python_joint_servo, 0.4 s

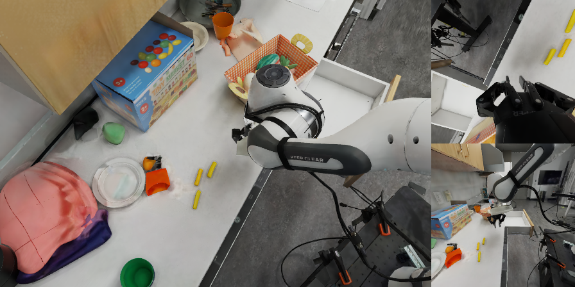R joints 26 18 -18 -118 7 135 46, 588 87 57, 1 0 -100, 68 73 1, 34. Camera 348 439 906, 34 -29 -89, -65 -76 0
arm.servo_j([0.456, 0.310, -0.322, -2.051, 0.128, 2.359, 0.804])
arm.gripper.move(0.034)

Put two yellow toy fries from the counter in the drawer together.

arm.servo_j([0.532, 0.405, -0.304, -1.926, 0.157, 2.315, 1.079])
